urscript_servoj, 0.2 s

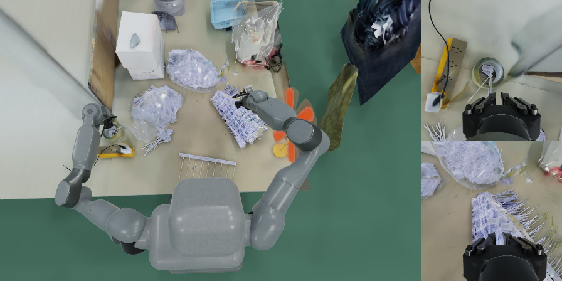R joints 56 58 -122 77 128 -25 -2, 688 -224 163, 45 20 -87, 40 -91 0, 19. L joints 9 -33 12 -75 -148 -22 -83, 584 497 152, 27 16 -95, 91 27 30, 15. Camera 9 -39 1346, 36 -2 -93, -3 -100 1
servoj([0.9697, 1.0176, -2.1363, 1.3401, 2.2288, -0.4364, -0.0413]) # right
rq_move(201) # right
servoj([0.1609, -0.5713, 0.2010, -1.3077, -2.5842, -0.3856, -1.4447]) # left
rq_move(212) # left

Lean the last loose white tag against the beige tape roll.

servoj([0.1429, -0.5692, 0.2032, -1.3183, -2.5794, -0.3885, -1.4585]) # left
rq_move(208) # left
